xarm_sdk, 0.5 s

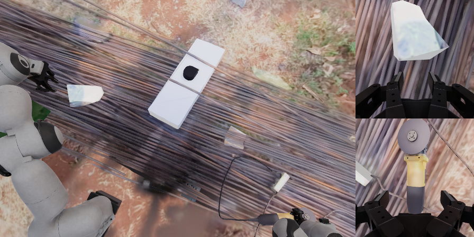R 364 -584 227, 3 -12 -99, -89 -46 3, 85. L 477 815 256, 4 -24 -97, -94 -34 5, 42. Camera 334 6 1292, 24 11 -96, 42 -91 0
right.set_servo_cartesian([364.5, -584.2, 227.3, 178.5, -7.0, -62.3])
right.set_gripper_position(850)
left.set_servo_cartesian([476.7, 815.3, 256.2, 177.1, -13.5, -69.2])
left.set_gripper_position(423)

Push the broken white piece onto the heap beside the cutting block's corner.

right.set_servo_cartesian([367.7, -600.1, 214.7, 178.3, -7.4, -61.9])
left.set_servo_cartesian([482.5, 815.6, 253.7, 179.7, -17.9, -73.3])
left.set_gripper_position(422)
